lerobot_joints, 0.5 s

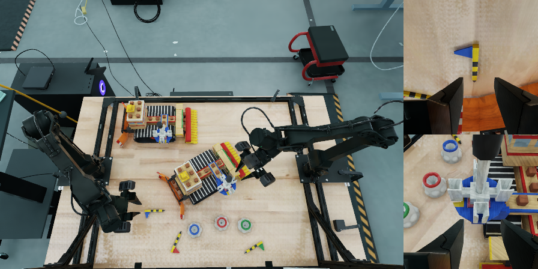R joints -1 69 47 -27 -21 -24, -55 -133 160, -36 59 -72, 86 51 -1, 33. L joints -53 73 36 -33 -23 131, -159 252 71, 0 -49 -87, 100 0 1, 29. Camera -304 19 1016, 43 -1 -90, -1 -100 0
{"right_j1.pos": -1.2, "right_j2.pos": 69.1, "right_j3.pos": 46.7, "right_j4.pos": -27.3, "right_j5.pos": -20.7, "right_j6.pos": -24.3, "right_grip.pos": 41, "left_j1.pos": -53.0, "left_j2.pos": 73.0, "left_j3.pos": 35.7, "left_j4.pos": -33.2, "left_j5.pos": -22.5, "left_j6.pos": 131.0, "left_grip.pos": 36}

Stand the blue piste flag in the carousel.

{"right_j1.pos": -1.2, "right_j2.pos": 69.1, "right_j3.pos": 46.7, "right_j4.pos": -27.3, "right_j5.pos": -20.7, "right_j6.pos": -24.3, "right_grip.pos": 43, "left_j1.pos": -50.6, "left_j2.pos": 77.1, "left_j3.pos": 33.4, "left_j4.pos": -25.5, "left_j5.pos": -22.0, "left_j6.pos": 133.1, "left_grip.pos": 36}
